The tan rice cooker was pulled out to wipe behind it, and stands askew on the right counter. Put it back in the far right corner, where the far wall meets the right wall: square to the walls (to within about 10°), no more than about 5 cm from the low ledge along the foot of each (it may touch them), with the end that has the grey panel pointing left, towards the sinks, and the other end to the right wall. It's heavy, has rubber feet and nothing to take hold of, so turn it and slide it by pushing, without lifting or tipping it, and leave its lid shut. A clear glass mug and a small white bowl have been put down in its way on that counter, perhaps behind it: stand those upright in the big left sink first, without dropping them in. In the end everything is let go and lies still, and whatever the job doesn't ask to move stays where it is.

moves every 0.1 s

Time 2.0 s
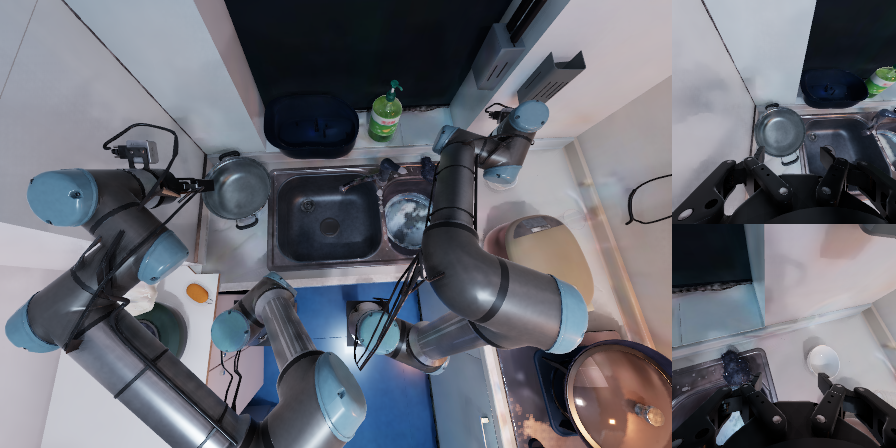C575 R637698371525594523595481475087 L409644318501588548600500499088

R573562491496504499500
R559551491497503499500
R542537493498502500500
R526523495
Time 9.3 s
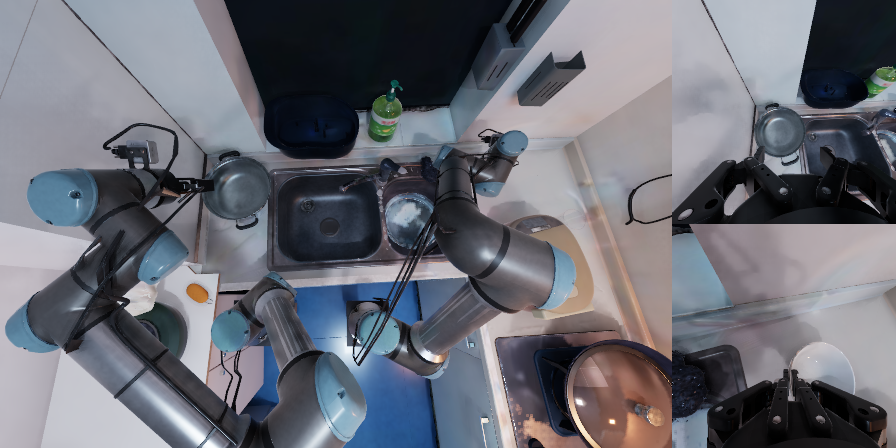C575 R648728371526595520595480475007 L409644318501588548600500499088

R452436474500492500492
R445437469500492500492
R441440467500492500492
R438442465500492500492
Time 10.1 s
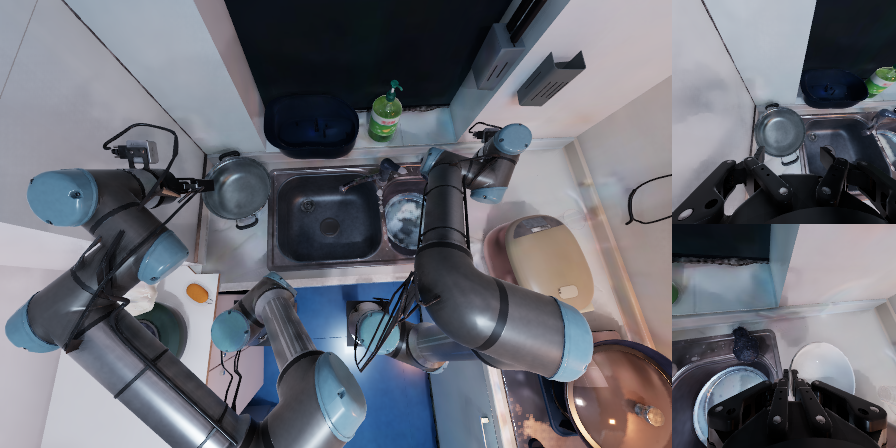C575 R624702358523595523597480486007 L409644318501588548600500499088

R440450465500494500492
R452462472500495500492
R467474480500497500492
R481486488
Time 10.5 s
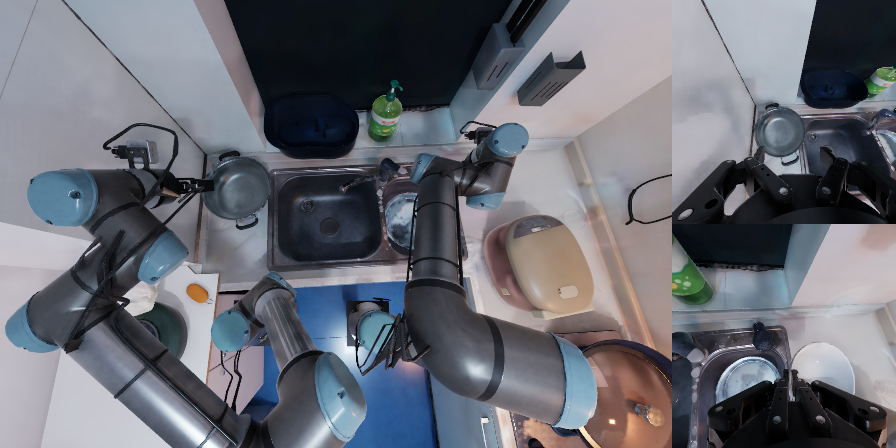C575 R612692351522595524597480490007 L409644318501588548600500499088

R490493494
R495497497
R497499498
R498500499
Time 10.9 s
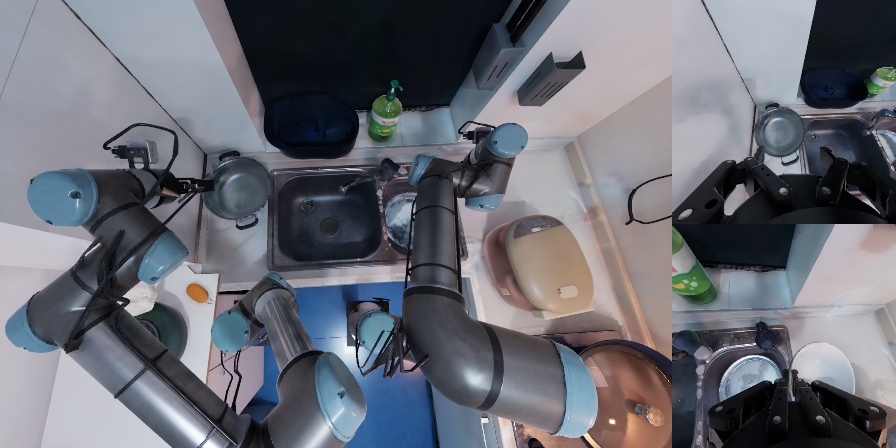C575 R610691351522595524597480490007 L409644318501588548600500499088

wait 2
R493502500
R476506501500499500492
R451513502499498501492
R422522501499497501492
R394531496499496501492
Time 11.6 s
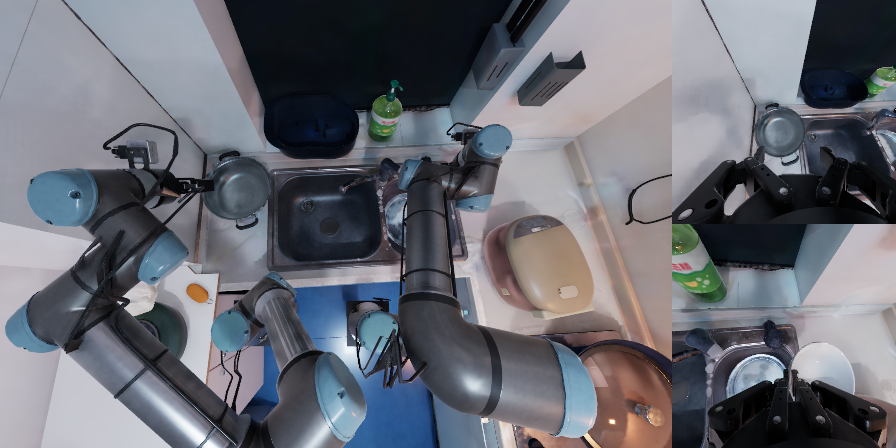C575 R603693351522595523598480491007 L409644318501588548600500499088

R371540487499496501492
R395533487499496501492
R387539476499496501492
R384543465499495500492
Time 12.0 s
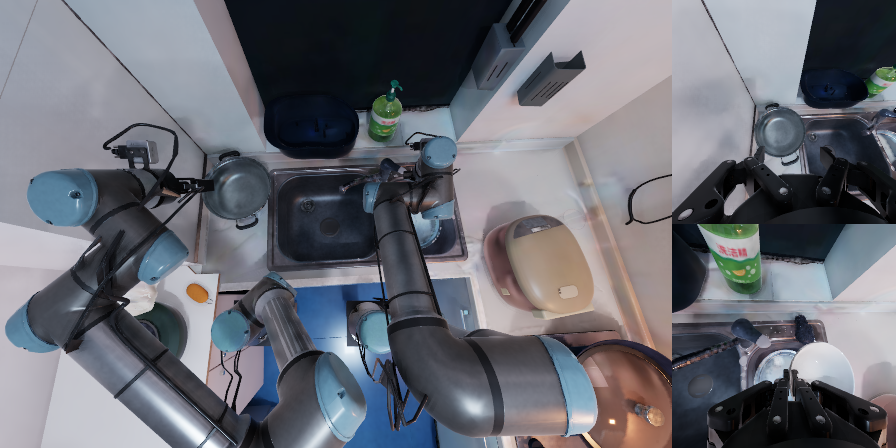C575 R572702348520595523598481495007 L409644318501588548600500499088

R408535469499496500492
R402541458500495500492
R404545448500495499492
R404550437501494499492
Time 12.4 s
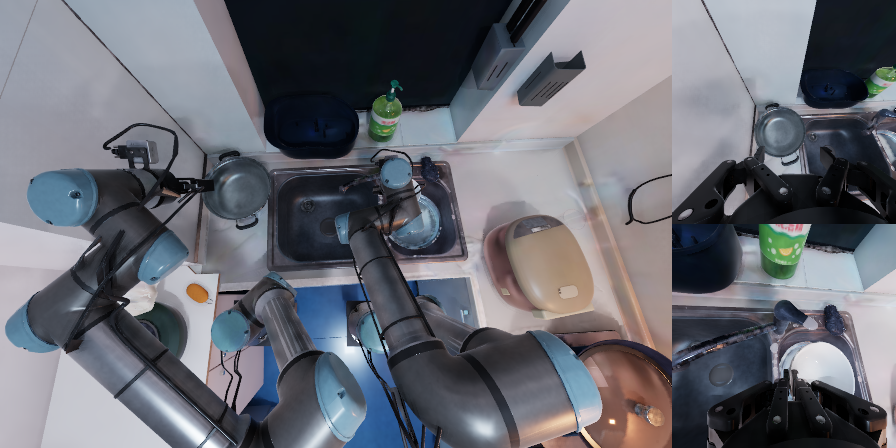C575 R548712338519595523598481499007 L409644318501588548600500499088

R410553430502494499492
R423551430502494499492
R439547435503495499492
R456539446502495499492
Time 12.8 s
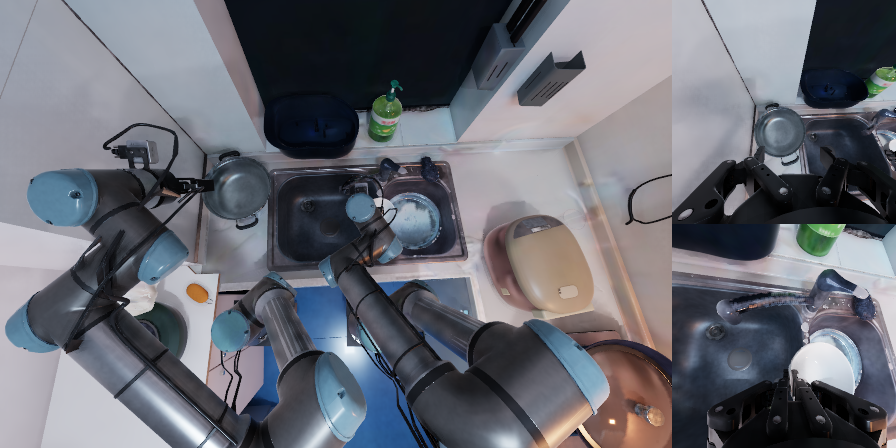C575 R528724322519595525598480504007 L409644318501588548600500499088

R471529460502497499492
R483519474
R491511485
R495506492
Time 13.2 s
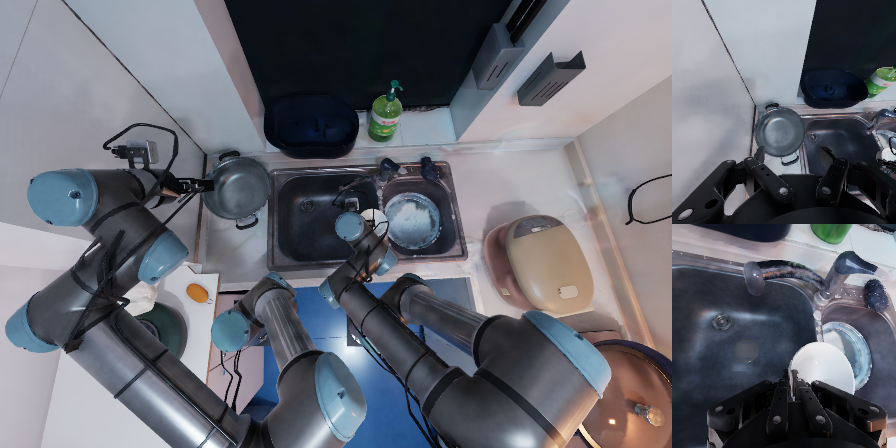C575 R522730314519594527598479506007 L409644318501588548600500499088

R498503497
R499501499
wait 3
R498502501
R493508505
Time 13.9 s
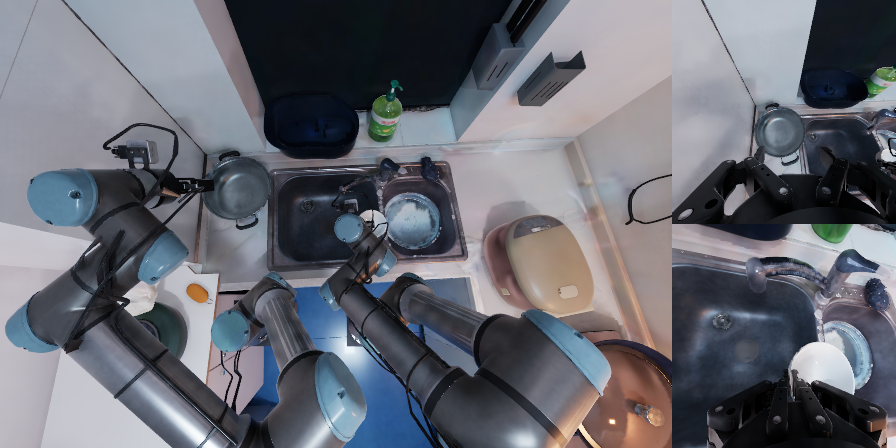C575 R522730314519594527598479506007 L409644318501588548600500499088

R487518510
R479530515
R473543519
R468556521
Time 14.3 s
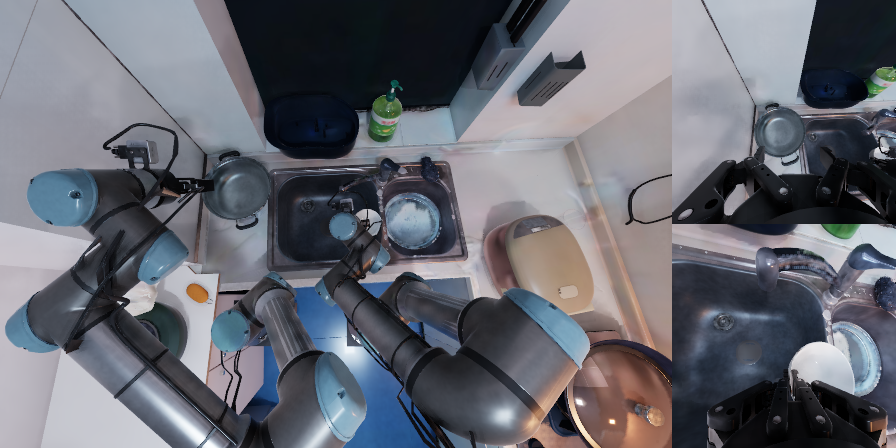C575 R519735316519594527598479506007 L409644318501588548600500499088

R465567521
R466577519
R469584515
R474587509
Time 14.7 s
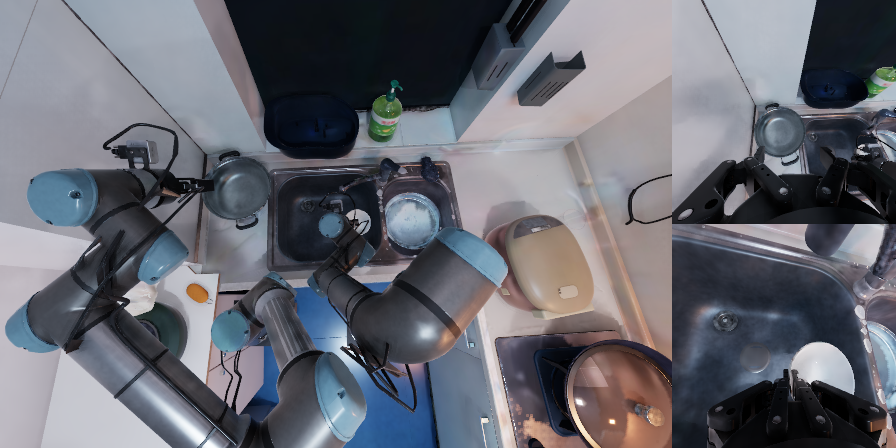C575 R509754322519594527598479506007 L409644318501588548600500499088

R480587504
R486582498500499500492
R491574495
R495561493
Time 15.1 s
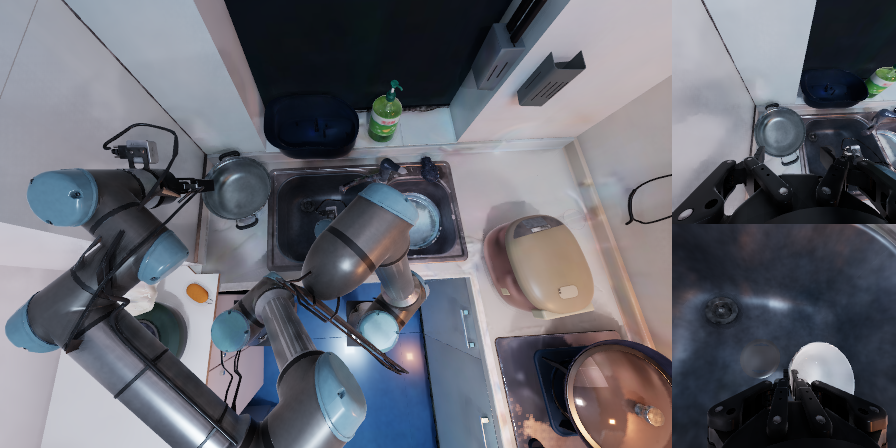C575 R505774322519594527598479506007 L409644318501588548600500499088

R498546494
R499530495
R500517497
R500509498
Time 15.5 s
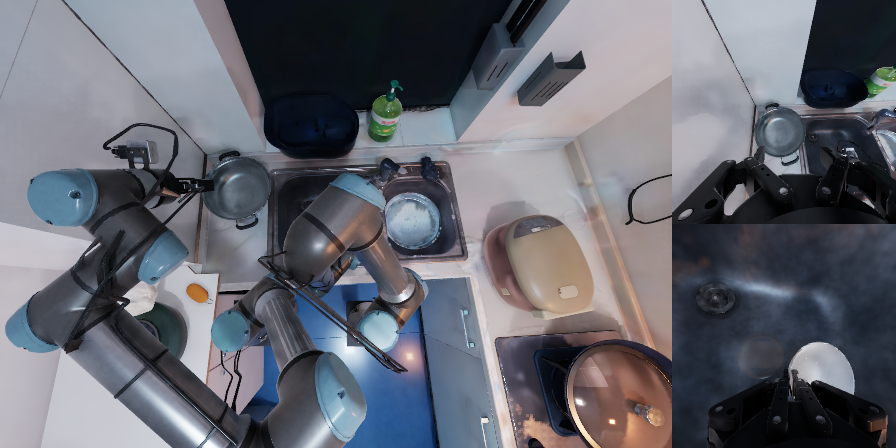C575 R505782321519594527598479506007 L409644318501588548600500499088

R500504499
R500502500
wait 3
R500502500
R500503500
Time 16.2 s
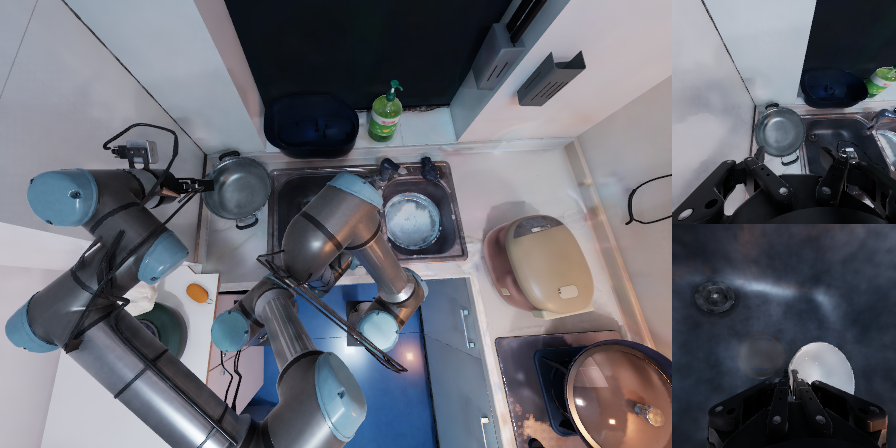C575 R505783321519594527598479506007 L409644318501588548600500499088

R500504500
R500504500
R500503500500500500537
R500502500500500500537
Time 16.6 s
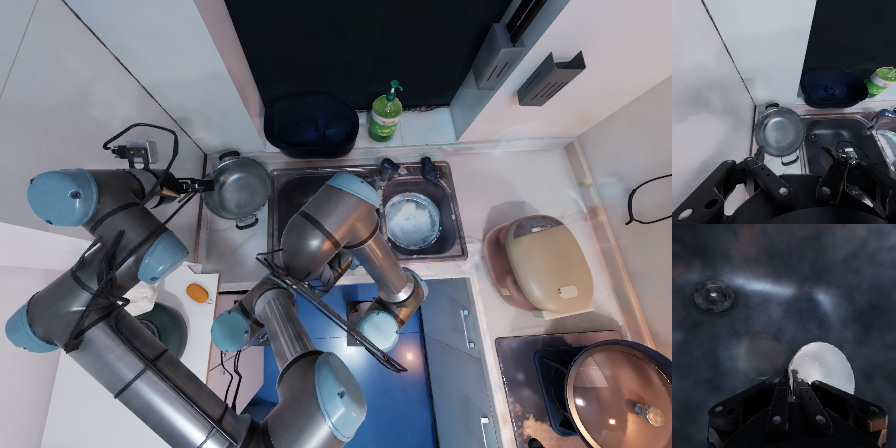C575 R505784321519594527598479506007 L409644318501588548600500499088

R500501500500500500537
R500500500500500500537
R498478498500500500530
R496455497500500500516
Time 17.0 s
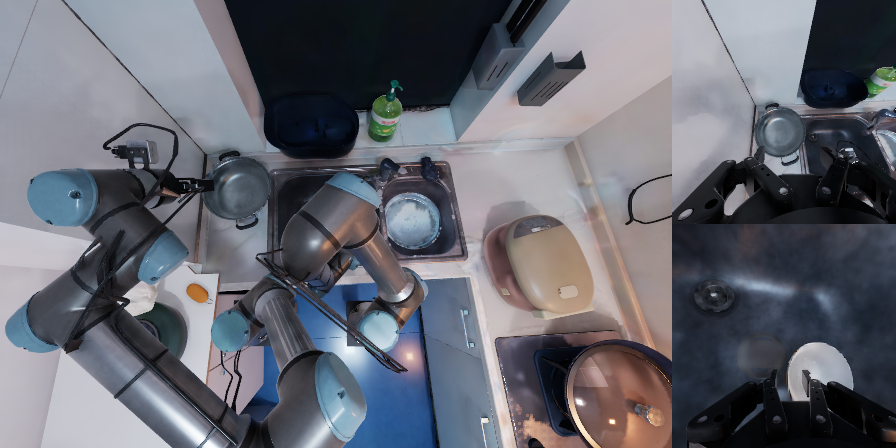C575 R505783321519594527598479506043 L409644318501588548600500499088

R501435496499504501500
R507422496499508501500
R523420499499513501500
R538421501499516501500
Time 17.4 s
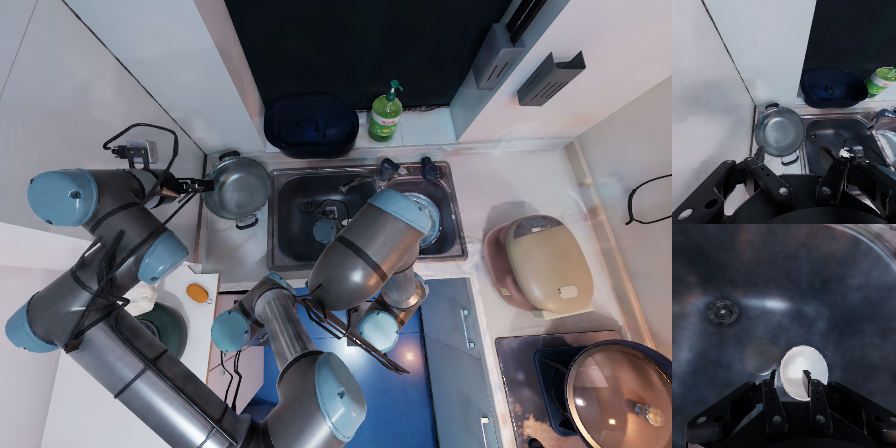C575 R505768320519595526598480503044 L409644318501588548600500499088

R551426504499517501500
R543444504499513501500
R548447506499513501500
R552449507499513501500
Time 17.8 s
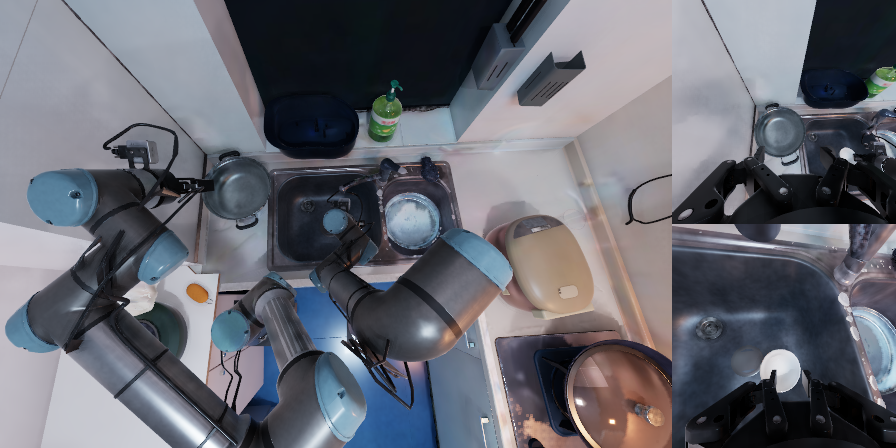C575 R517751322522595523597480489044 L409644318501588548600500499088

R559446509499513501500
R565443510499514501500
R569441511499514501500
R554454508499511501500
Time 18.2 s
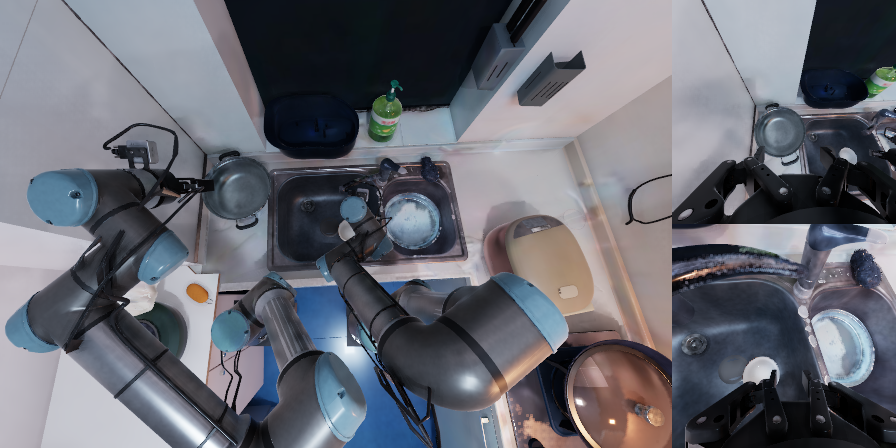C575 R532738324523595519596481478044 L409644318501588548600500499088

R555454508499511501500
R557454508499511501500
R563450510499511501500
R569447511499512502500
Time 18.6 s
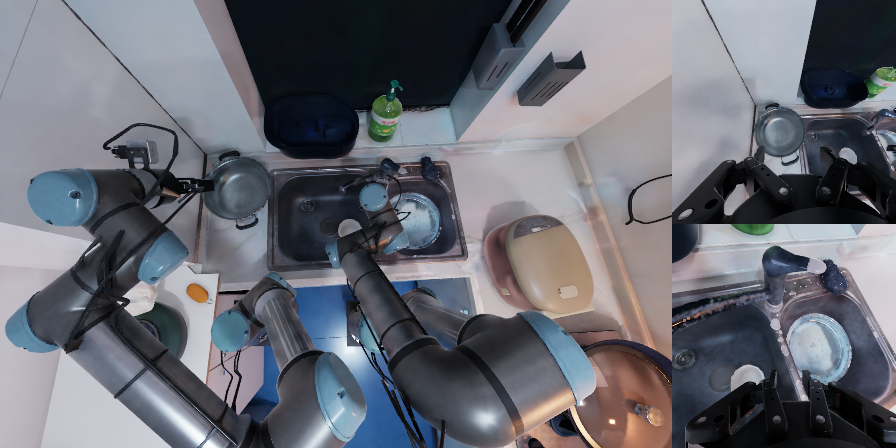C575 R545727327524596516593481470044 L409644318501588548600500499088

R572445512500512502500
R556457509500510501500
R557457509500510501500
R558456509500510501500
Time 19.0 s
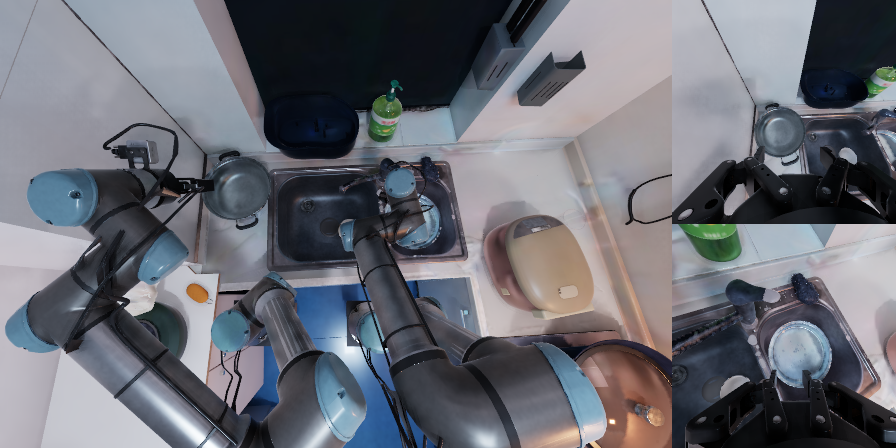C575 R560716329525596514591482461044 L409644318501588548600500499088

R564452510499511501500
R570449511499511501500
R573447512499512501500
R557459509500509501500
